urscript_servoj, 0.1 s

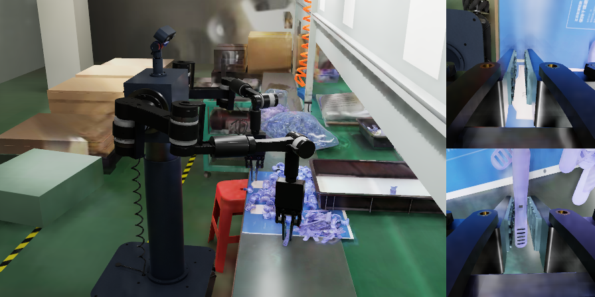R joints -5 57 -59 87 86 -53, 573 -332 17, -1 -1 -100, 98 -19 0, 14. L joints 5 63 -86 94 -88 25, 424 161 16, 0 0 -100, 100 8 0, 8. Torso joints 81. Base. Camera 533 -1770 856, -12 93 -34, 99 13 0
servoj([-0.0895, 0.9970, -1.0300, 1.5258, 1.4991, -0.9185]) # right
rq_move(213) # right
servoj([0.0788, 1.1045, -1.5084, 1.6381, -1.5332, 0.4448]) # left
rq_move(231) # left
set_torso([0.081])
set_base([0.000, 0.000, 0.0000])

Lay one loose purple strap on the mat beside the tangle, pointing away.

servoj([-0.0728, 0.9942, -1.0310, 1.5325, 1.5134, -0.8850]) # right
rq_move(222) # right
servoj([0.0788, 1.1040, -1.5093, 1.6386, -1.5329, 0.4447]) # left
rq_move(238) # left
set_base([0.000, 0.000, 0.0002])
